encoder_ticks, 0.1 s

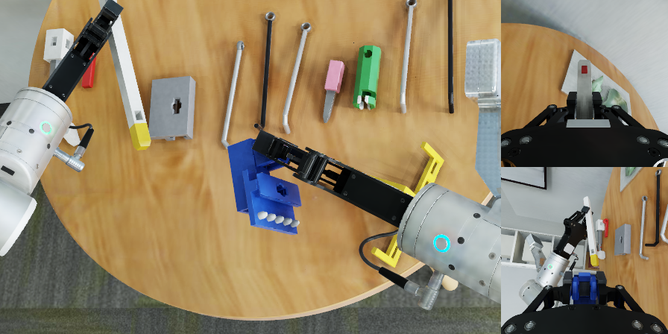R joints 24 32 -37 -76 102 37 16, 499 -40 141, 45 87 -18, 10 -25 -96, 24. L joints -29 19 34 -63 -77 -2 17, 663 180 95, 91 -13 -40, 19 -73 66, 14. Camera 309 -208 715, 28 31 -91, 10 -95 -29
2325,2408,1623,1186,3207,2468,2232,24,1717,2259,2440,1328,1175,2027,2244,14

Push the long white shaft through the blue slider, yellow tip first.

2325,2408,1623,1186,3207,2468,2232,0,1751,2248,2398,1319,1116,2005,2176,0
